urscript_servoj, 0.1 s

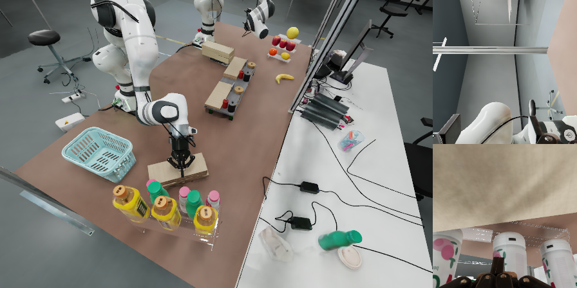R joints -4 29 -28 -115 -101 170 -50, 606 -869 137, 41 -61 -67, 83 56 0, 0. L joints -52 33 25 -95 25 44 -57, 362 456 352, -68 73 -5, 3 -3 -100, 74. Camera 857 -1146 874, -21 55 -81, 89 44 7
servoj([-0.0772, 0.4994, -0.4803, -2.0065, -1.7590, 2.9606, -0.8811]) # right
rq_move(255) # right
servoj([-0.9002, 0.5721, 0.4284, -1.6499, 0.4401, 0.7728, -0.9955]) # left
rq_move(41) # left

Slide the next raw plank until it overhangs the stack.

servoj([-0.0921, 0.5628, -0.4630, -1.9636, -1.8382, 2.9616, -0.7804]) # right
